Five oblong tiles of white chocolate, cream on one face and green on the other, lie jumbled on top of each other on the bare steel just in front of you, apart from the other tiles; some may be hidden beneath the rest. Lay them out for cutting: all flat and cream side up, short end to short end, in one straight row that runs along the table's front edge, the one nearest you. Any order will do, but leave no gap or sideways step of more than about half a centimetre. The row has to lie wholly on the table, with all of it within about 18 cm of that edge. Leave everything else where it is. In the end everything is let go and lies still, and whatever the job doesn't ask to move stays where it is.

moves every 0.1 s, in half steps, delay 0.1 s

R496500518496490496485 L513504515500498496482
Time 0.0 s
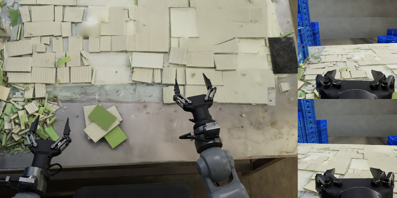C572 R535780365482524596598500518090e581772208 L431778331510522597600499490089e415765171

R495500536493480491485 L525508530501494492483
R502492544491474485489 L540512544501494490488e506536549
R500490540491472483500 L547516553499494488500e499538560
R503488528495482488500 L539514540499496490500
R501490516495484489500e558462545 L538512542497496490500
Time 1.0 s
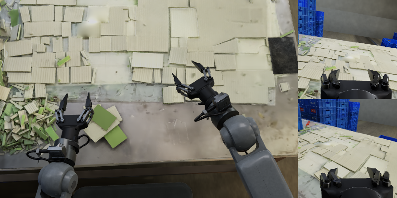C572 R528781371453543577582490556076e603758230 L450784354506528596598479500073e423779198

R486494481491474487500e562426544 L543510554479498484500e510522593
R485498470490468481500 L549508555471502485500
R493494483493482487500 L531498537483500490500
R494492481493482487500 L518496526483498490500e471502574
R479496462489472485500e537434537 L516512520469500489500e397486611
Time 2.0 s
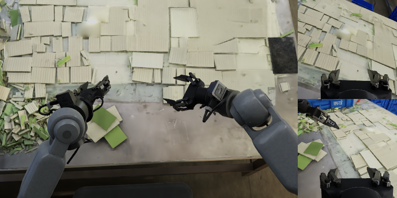C572 R517780350436568536540490591076e617734248 L462787362513572569591464520073e405773246

R483488462489468485500e499464554 L498496478466492499500
R491490471490468483500 L501496470466490497500e359376616
R490490477489468485500 L489500469466488503500e313314634
R487490485489468485500 L469506469467484511500e367310616
R489492493489468485500 L485510465467484511500
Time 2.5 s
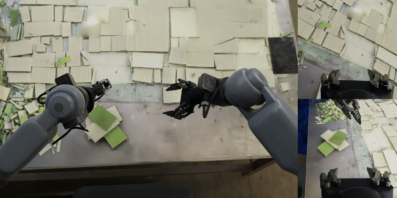C572 R514780340440580508511498599076e615728260 L463788353510590543587471540073e387749270

R490490503495480493500 L489514465471480511500
R493490509500494500500e500472522 L489516469473476512500
R500498504e510468505 L489520469477474514500
R508500505 L492520473480474516500e523404558
R504498502 L495514484487486511500e519438538
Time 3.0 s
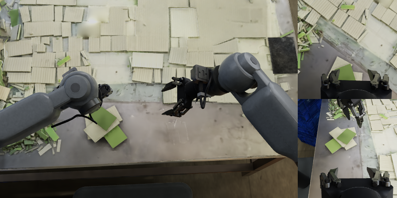C572 R513779340442581501502500600076e613724268 L462792343495598520578491562073e383721287

R502498502 L493512493491486511500
Re506478503 L495516488491482511500
Re508474503 L501516484491484511500
R506500503 L497510492495488508500
L498508496497490508500
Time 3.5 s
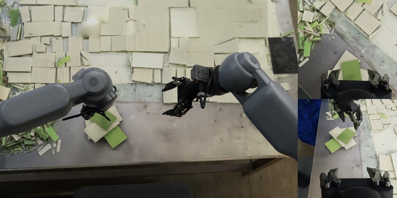C572 R513779340442582501502500600076e614721269 L462795340485598512570502572073e389710295

L499512492495488510500
L501512492495486510500
Re506476503 L499512494497484510500
Re506476503 L499508494497488508500
R504500502 L498504496497496506500
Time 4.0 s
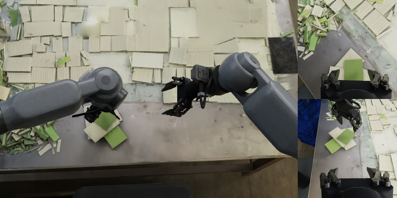C572 R513779340442582501502500600076e614720269 L462797338477597507560508579073e394706299

hold
hold
hold
hold
hold
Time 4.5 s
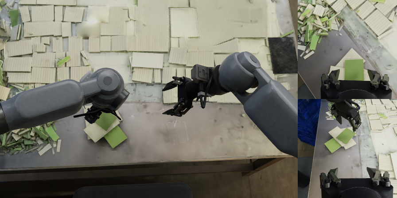C572 R513779341442582501502500600076e614718269 L462798338477597507560508579073e395706299

hold
hold
R500498498495504514500 L502520500500500500500
R498494498488506527500 L502540500498502500500
R506496499483508531500 L500552498
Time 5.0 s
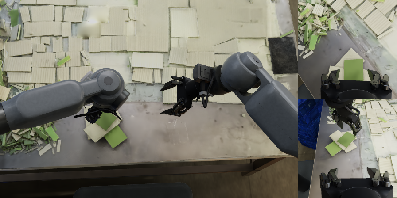C572 R512777340434575499503503600076e615719267 L462801338477597507560509579073e396708299

R504492498483510531500 L498546500498502502500e507552493
R500486496483510531500 L498532500e503548492
R498484496483508531500 L502522496
R497480494483508531500 L500510502
R495480493483508531500 L500506502
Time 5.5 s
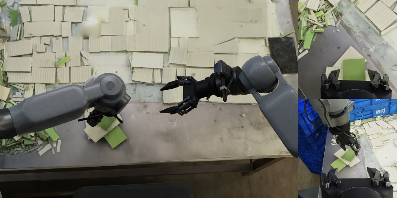C572 R511771340415553495507519598076e616722263 L461808338476597506561510579073e397715298

R493478493483508531500 L500504502500500500472
R491476493483508531500 L500502502500500500472
R487474493485508533500 L500502502500500500480
R485476493485508533500 L502500500500500500489
R481480492483506531500 L502492500500500500489
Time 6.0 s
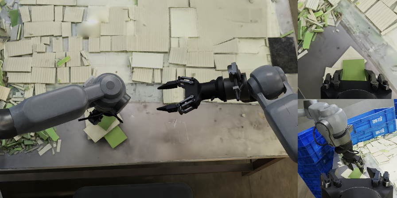C572 R508763339403526497506533594076e616726260 L461809338476597506561510579056e397714298

R479480492483506531500 L502482502500500500489
R474482494483506533500 L504466504502502498490
R473486491483506533500 L504454502504504496490
R468492493483506533500 L502454500513514491490
R468494495483506533500 L504456502522522484490
